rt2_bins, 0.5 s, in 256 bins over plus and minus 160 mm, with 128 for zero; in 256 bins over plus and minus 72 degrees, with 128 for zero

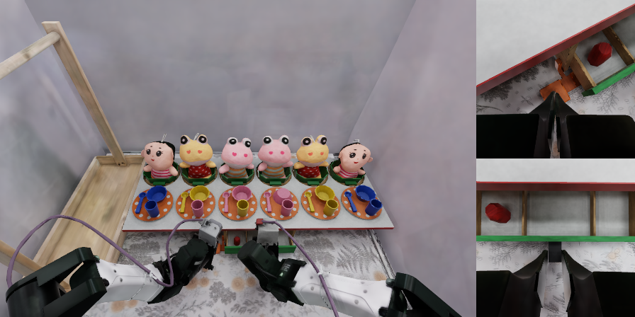R 245 -121 55, 78 1 -63, 1 -100 1, 16. L 278 33 35, 77 -42 -48, -48 -88 1, 0. Camera -68 -24 810, 70 -3 -71, -1 -100 3

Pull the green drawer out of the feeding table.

0 76 127 129 128 128 128 255 128 128 137 128 128 128 255
